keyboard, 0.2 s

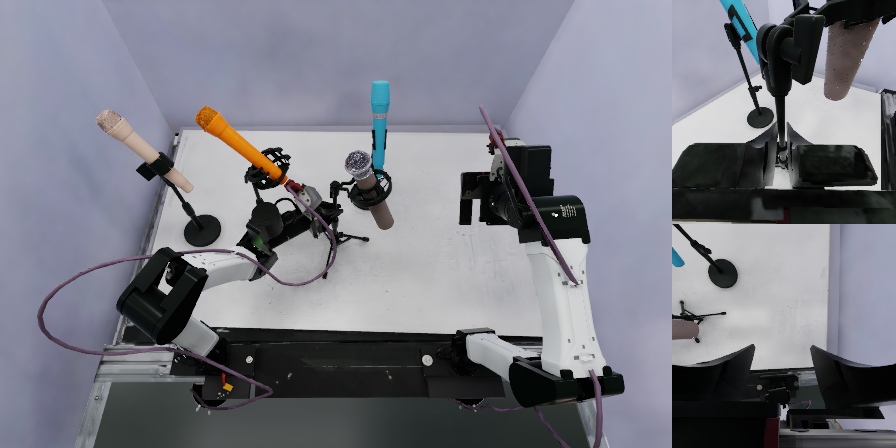R 320 645 408, 10 73 68, 99 -10 -4, 86. L 6 757 482, 85 -4 53, 53 0 -85, 9. Camera 966, 0 87 50, 100 0 0

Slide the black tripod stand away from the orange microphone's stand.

L> d6 r30 s6 i4 q2 l3 x9
